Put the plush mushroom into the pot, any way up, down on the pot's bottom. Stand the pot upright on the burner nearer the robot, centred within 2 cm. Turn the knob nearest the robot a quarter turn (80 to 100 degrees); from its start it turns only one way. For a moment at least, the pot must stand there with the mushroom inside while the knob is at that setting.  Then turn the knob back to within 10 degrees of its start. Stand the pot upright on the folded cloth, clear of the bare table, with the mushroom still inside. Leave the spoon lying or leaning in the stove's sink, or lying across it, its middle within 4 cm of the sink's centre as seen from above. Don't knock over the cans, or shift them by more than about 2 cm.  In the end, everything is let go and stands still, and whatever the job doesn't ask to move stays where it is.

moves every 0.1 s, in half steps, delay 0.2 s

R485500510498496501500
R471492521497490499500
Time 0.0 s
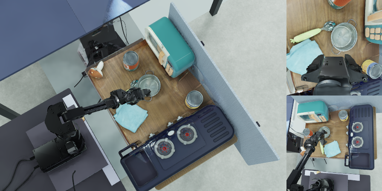C576 R500844339520596521415528455050

R452492533494486502500
R433498540489480505500
R444496535492482503500
R444498535492480503500
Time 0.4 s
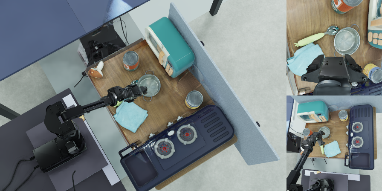C576 R495844342517597519416524452050

R435500536490480504500
R428502543489478505500
R448500533492482503500
R449502532492482503500
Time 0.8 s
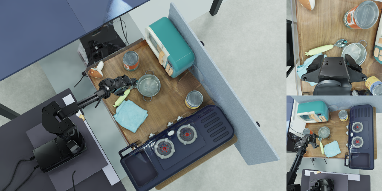C576 R484845349511598515420518442050

R443508537490482504500
R434512545490478504500
R453506535494482502500
R452508533492482503500
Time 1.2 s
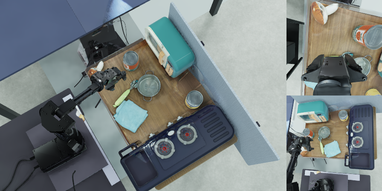C576 R474846356506599510426512434050

R447512536492482503500
R444514538492480503500
R454510529494484502500
R465510523497486502500
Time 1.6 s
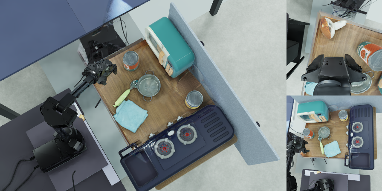C576 R464848362502600505433505426050

R471512521498490501500
R474512519498492501500
R477508517500492500500
R482504516502494499500
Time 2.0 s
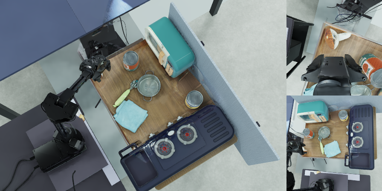C576 R458851366500600502438501422050

R484504515502494499500
R489500512
R492504505
R490506504500498500500
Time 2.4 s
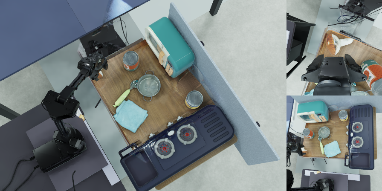C576 R455853368499600500440499420050

R489510505
R490508504
R495500503
R498498504
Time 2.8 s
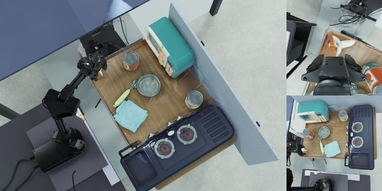C576 R455855368499600498440498420050

R496496505
R495498503
R498498504
R497498502
hold
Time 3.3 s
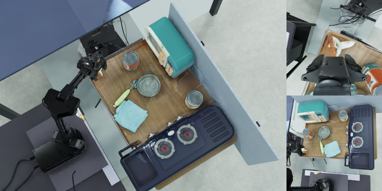C576 R454855368499600499440498420050

hold
hold
hold
hold
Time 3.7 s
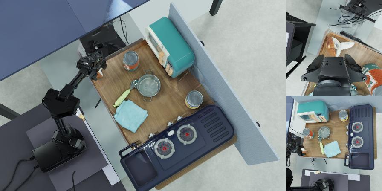C576 R454855368499600499441499419050

R501506497498498501500
R502516492
R504524491
R504528491
R504522495
R502518496
R502518499
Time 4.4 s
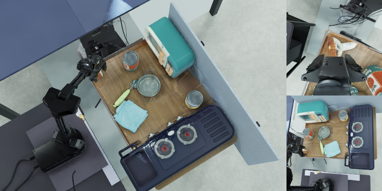C576 R454859368499600500441499419050

R498520497
R499518498
R501516497
R501516497500498500500
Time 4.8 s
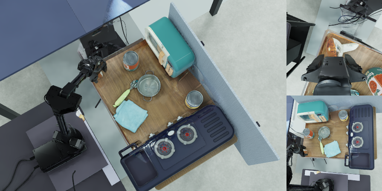C576 R454862368500600500441499419050

R499512498
R499506498498498501495
R502502499498498501495
R502502499498498501492
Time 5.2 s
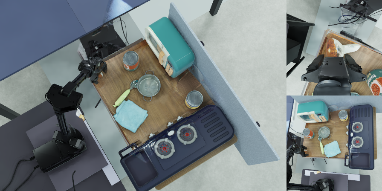C576 R454864367500600500441500419049

R499502498498498501492
R499502498500500500492
R502500499500500500492
R502502499500500500492
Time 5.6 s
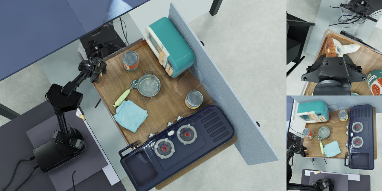C576 R454864367500600499442499419039

R500502500500500500492
R500500500500500500492
R500500500500500500492
R500500500500500500495
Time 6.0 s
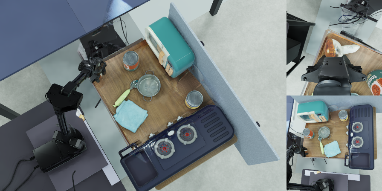C576 R454864367500600499442499419030

R500500500500500500495
R500500500500500500506
hold
hold
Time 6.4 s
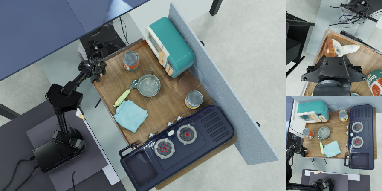C576 R454864367500600499442499419030

hold
R502486503
R505474504502500499500
R517456501
R528446496499502498500
R542426495496498498500
R553418490493496497500
R570416484490494495500
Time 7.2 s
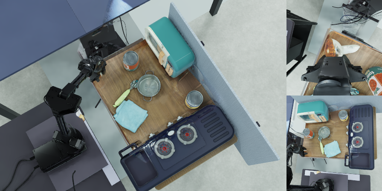C576 R455858366498600496443496418030

R581420479487490494500
R585442477488492496500
R582462476488496496500
R569476478487498499500
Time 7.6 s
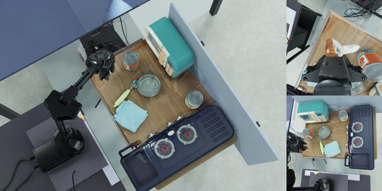C576 R467844363499599488450489414030

R570482479487496499500
R575488476487494499500
R577488472489496498500
R576496470486496497500
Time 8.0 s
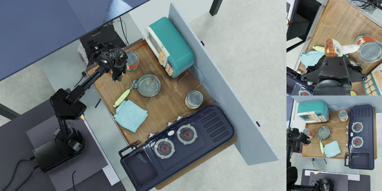C576 R480838360502598482455484412030

R577504472486494497500
R569510475487496499500
R566522477489496498500
R561530477489496498500
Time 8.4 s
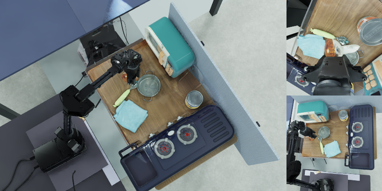C576 R494839356504597474459478411030

R555530482489496498500
R541520486492496498500
R533518488
R529518489495498496500
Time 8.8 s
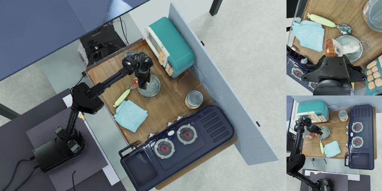C576 R504844352505594467463471412030

R527516490495498496500
R523514492
R522508493498498497500
R520506494
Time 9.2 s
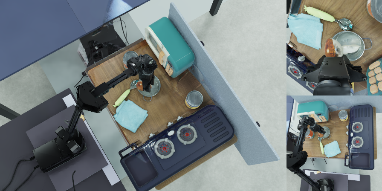C576 R508848351506593465464469412029

R514504496
R514504496
R516506495498498497500
R516508495
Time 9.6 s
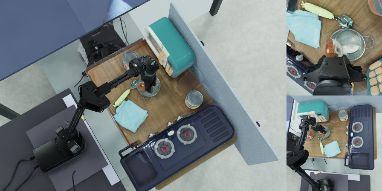C576 R510850350506593464465468412029

R511504495
R510498496
R510496496
R510494496
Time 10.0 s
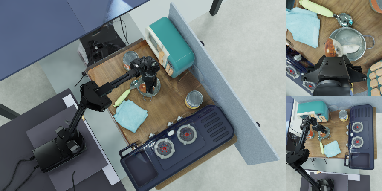C576 R511852350506593464466468412029

R510494496
R508494497
R506496498
R503498501
hold
